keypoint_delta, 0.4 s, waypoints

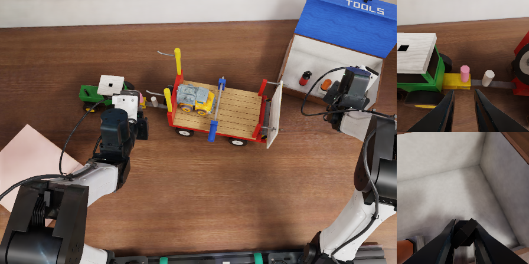R 438 854 455, 44 65 62, 81 1 -58, 21. L -168 807 379, 7 50 86, 100 0 -8, 26. Camera 898, 0 93 36, 100 0 0

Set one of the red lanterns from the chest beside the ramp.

R498475500502502496494501503 L498504490551498487492499508
